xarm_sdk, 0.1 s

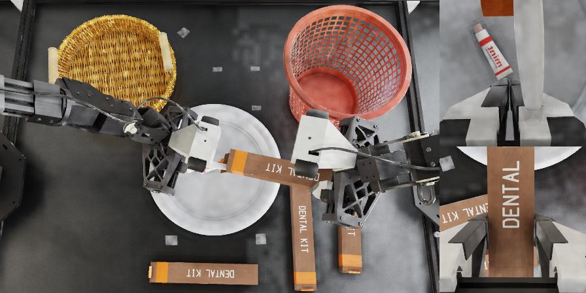R -18 -158 153, 9 32 -94, 97 -24 1, 35. L 30 42 36, -12 -43 -89, -97 26 1, 0. Camera -155 2 803, 28 -1 -96, 0 -100 1
right.set_servo_cartesian([-17.5, -157.5, 153.3, 179.3, -19.7, 76.2])
right.set_gripper_position(455)
left.set_servo_cartesian([30.0, 42.0, 35.6, 179.5, -26.8, -104.7])
left.set_gripper_position(0)

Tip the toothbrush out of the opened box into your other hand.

right.set_servo_cartesian([-18.4, -158.1, 152.3, 179.4, -19.7, 76.3])
right.set_gripper_position(0)
left.set_servo_cartesian([30.0, 42.1, 35.7, 179.5, -26.8, -104.7])
